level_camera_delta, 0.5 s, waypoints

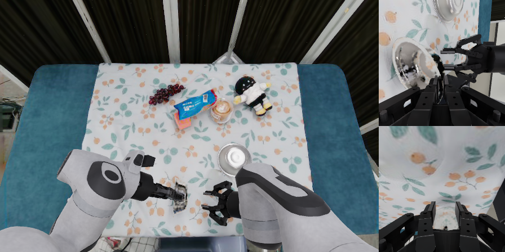R 65 793 37, -67 73 13, -19 0 -98, 32. L -39 724 44, 73 65 -18, 65 -76 -11, 7. Camera 865, 0 93 36, 100 0 0

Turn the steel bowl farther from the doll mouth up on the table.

R553473549499505493499 L487498506502501533493
